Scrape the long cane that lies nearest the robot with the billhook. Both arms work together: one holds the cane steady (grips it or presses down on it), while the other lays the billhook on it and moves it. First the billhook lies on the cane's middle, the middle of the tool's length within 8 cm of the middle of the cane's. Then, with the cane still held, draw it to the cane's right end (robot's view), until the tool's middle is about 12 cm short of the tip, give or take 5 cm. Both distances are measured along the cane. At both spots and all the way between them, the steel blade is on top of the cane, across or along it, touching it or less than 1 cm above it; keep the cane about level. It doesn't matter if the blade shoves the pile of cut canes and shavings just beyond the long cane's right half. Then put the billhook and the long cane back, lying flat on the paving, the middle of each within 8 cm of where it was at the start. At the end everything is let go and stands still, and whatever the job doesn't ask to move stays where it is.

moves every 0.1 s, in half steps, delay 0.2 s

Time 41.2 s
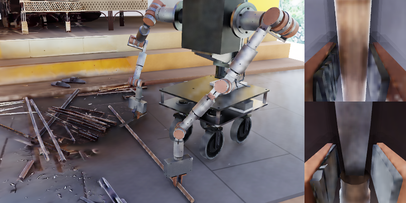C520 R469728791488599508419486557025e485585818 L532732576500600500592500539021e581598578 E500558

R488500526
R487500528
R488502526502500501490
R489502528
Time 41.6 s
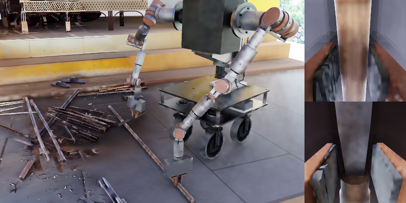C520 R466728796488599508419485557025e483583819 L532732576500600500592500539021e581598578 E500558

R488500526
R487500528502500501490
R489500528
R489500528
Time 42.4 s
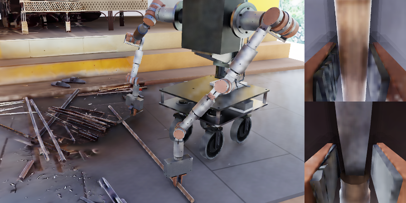C520 R462728808487599510419483557025e478580820 L532732576500600500592500539021e581598578 E500558

R488500526
R488502526
R488502526502500501490
R488500526
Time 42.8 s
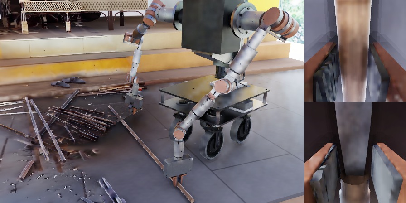C520 R460727814486598511420483557025e476579820 L532732576500600500592500539021e581598578 E500558

R488500526
R485500527502500501490
R486502525
R489502525
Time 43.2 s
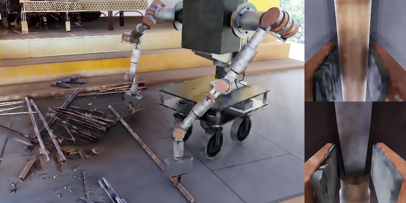C520 R458727819485598512420481557025e472578819 L532732576500600500592500539021e581598578 E500558

R486500525502500501490
R488500526
R488502526
R485502527500500503490
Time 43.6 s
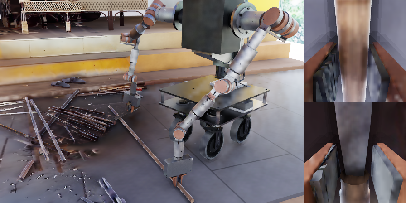C520 R456727825485598512420481556025e469578818 L532732576500600500592500539021e581598578 E500558

R485500524e485502490
R488500526
R488502524
R486502522502500501490
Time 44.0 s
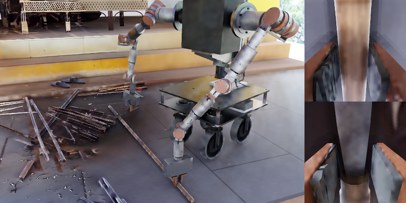C520 R453727830484598512420480556025e465578815 L532732576500600500592500539021e581598578 E500558

R486500522
R486500525
R486502525
R485502524502500501490
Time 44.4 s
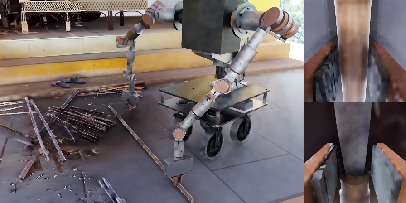C520 R451727836483598513420479556025e462579812 L532732576500600500592500539021e581598578 E500558

R488502524
R489502525
R488502524
R488502524502500501490
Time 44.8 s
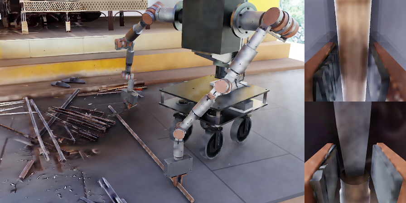C520 R448727841483598513420478556025e460581808 L532732576500600500592500539021e581598578 E500558

R488502524
R489500525
R489502525502498501490
R488502526
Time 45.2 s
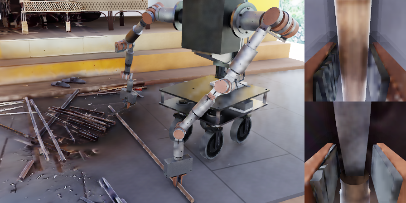C520 R446727846482597514421478556025e460585805 L532732576500600500592500539021e581598578 E500558

R490502521
R495502509
hold
hold
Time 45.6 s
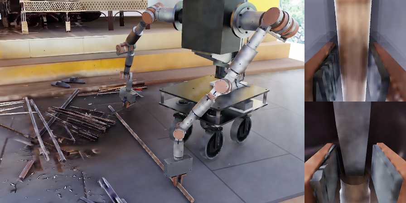C520 R444727850482597514420477556025e461587803 L532732576500600500592500539021e581598578 E500558

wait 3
R500488500
R500476500
R497470503
R498470506
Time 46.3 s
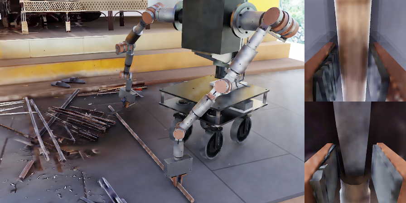C520 R443726849481597513420477555025e460584805 L532732576500600500592500539021e581598578 E500558

R499470504
R499470504
R499472504
R500472506
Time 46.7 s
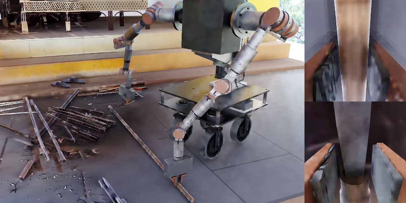C520 R443719849481597514420477556025e457576811 L532732576500600500592500539021e581598578 E500558

R500470503
R500470503
R500484506
R500496506
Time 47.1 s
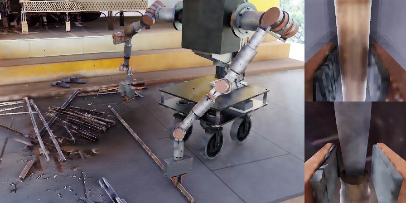C520 R443713849481597514420477556025e455569814 L532732576500600500592500539021e581598578 E500558

hold
hold
hold
hold
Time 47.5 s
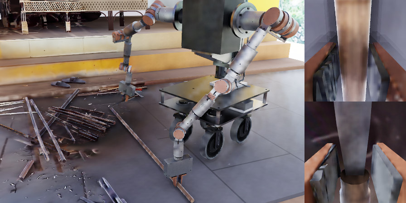C520 R443713849481597514420477556025e454568815 L532732576500600500592500539021e581598578 E500558

R501506480e502502501
R505520430494498495490e489504491
R508534365488494490490e474508475
R507534304483486486490e459508462
R510522261479484485490e450502454
R511498249479478485490e447496452
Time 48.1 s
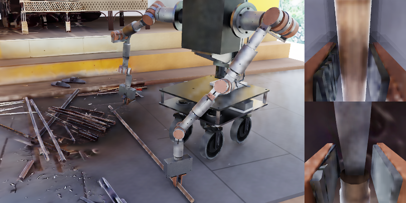C520 R446718825489599507416487553025e450568811 L532732576500600500592500539021e581598578 E500558

R517472249479474485490e444490449
R516450266482470487490e447484452
R521436297485472490490e454480458
R520434338487472494490e462480465
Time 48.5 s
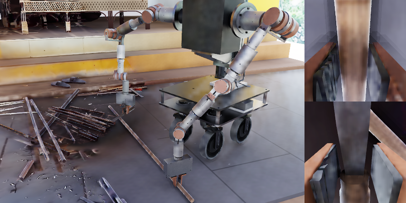C520 R451713775501600493407503537025e439566802 L532732576500600500592500539021e581598578 E500558

R514442383490478497490e472482474
R506462434493488499490e483488486
R501486474e494496495
R500498494
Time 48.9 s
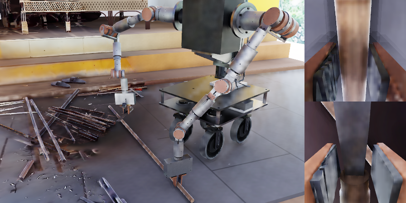C520 R454702749506599486403509522025e433563796 L532732576500600500592500539021e581598578 E500558

hold
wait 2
R493510489502498501490e501512493
R474528459502496507490e505538478
R451550416501494511490e511568457
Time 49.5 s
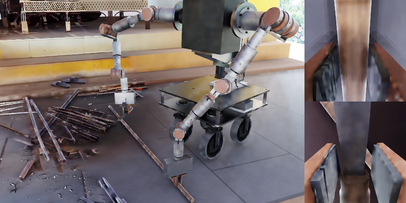C520 R454702749505599487403508521025e433565793 L532732576500600500592500539021e581598578 E500558

R438560373501492514490e516592429
R437560340504492514490e521602402
R447550315505490510490e526602375
R465532301506492505490e528592356
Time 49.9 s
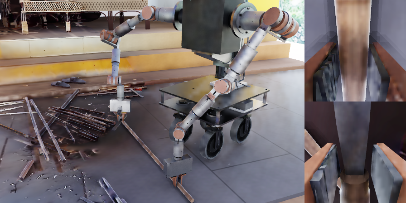C520 R442714727496600491401498515025e436579780 L532732576500600500592500539021e581598578 E500558

R487512302508492499490e532572346
R512496316508490494490e535552348
R526484341506492492490e532532367
R530482381504492493490e526516396
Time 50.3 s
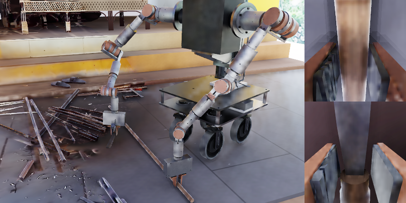C520 R438718689496600498400496507025e442594753 L532732576500600500592500539021e581598578 E500558

R520486428502494494490e515506436
R509494471e507502474
R501498493
hold
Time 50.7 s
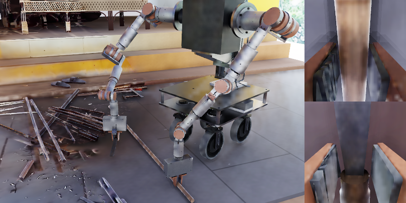C520 R442715672500600501400500503025e446598736 L532732576500600500592500540021e581598578 E500558

hold
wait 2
R500514500
R500526500
R503528500
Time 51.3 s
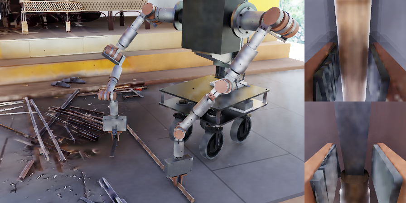C520 R441716673500600501400500503025e447598734 L532732576500600500592500540021e581598578 E500558

R503524500
R503522500
R501522498
R501516498
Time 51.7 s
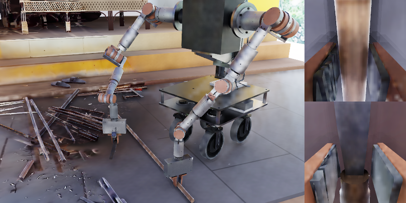C520 R441721672500600501400500503025e449599732 L532732576500600500592500540021e581598578 E500558

R502514501
R500516500
R500516500
R503512500
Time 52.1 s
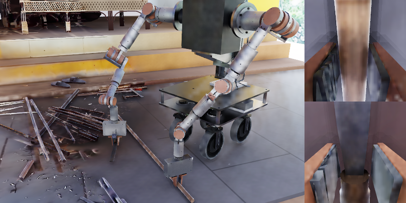C520 R441725672500600501400500503025e452600730 L532732576500600500592500540021e581598578 E500558

R503512500
R500512500
R500510500
R500508500
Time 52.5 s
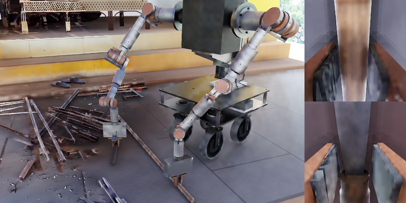C520 R442727673500600501400500503025e453601728 L532732576500600500592500540021e581598578 E500558

R501508498
R501508498
R500506500
R500506500
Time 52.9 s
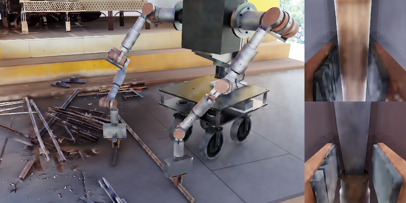C520 R442729673500600501400500503025e455601726 L532732576500600500592500540021e581598578 E500558

R500508500
R500508500
R501508498
R503506500
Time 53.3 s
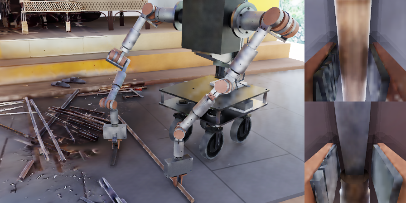C520 R442730673500600501400500503025e456602725 L532732576500600500592500540021e581598578 E500558

R502506501
R500508500
R500508500
hold
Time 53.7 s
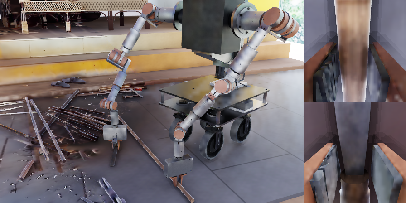C520 R442731673500600501400500503025e457602724 L532732576500600500592500540021e581598578 E500558

hold
hold
hold
R500500500500500500530 L500502500500500500523
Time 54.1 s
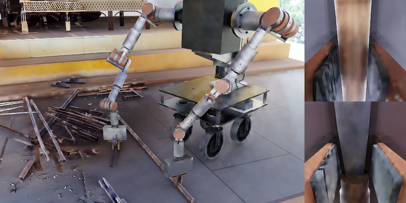C520 R442732673500600501400500503025e457602723 L532732576500600500592500540021e581598578 E500558

R501500498499500502530 L499502502500500500523
R500502500500500500520 L500502500500500500514
hold
hold
hold
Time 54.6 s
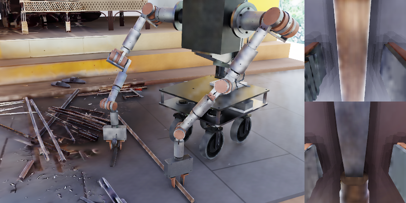C520 R442732673500600501400500503054e457602723 L532732576500600500591500540043e581598578 E500558

R500490500 L500488500
R500476500 L500476500
R502468501e469498542 L500468500e593562435
R500476500e468510544 L500478500e598578432
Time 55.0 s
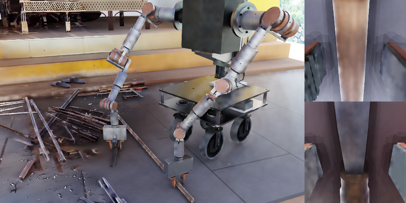C520 R442730672500600501400500503054e456601724 L532730576500600500591500541043e584600576 E500558

R492484501 L509480489e576556452
R499478502 L503476497
R499474502 L502474501
R497474503 L500474503
